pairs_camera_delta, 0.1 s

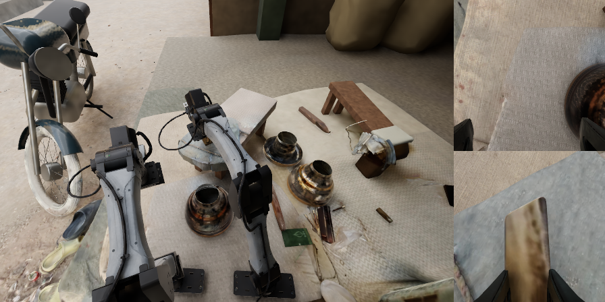R -98 -78 795, -16 7 99, 88 -44 17, 29. L -263 99 633, -18 33 93, 93 -24 27, 79. Camera 802, 1 -67 -74

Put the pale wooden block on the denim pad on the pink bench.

R: position x=-9 y=+12 z=+18 rotation rx=-1.0 ry=+0.8 rz=-2.0 grip=-11 | L: rotation rx=+0.0 ry=+0.0 rz=+0.1 grip=+1
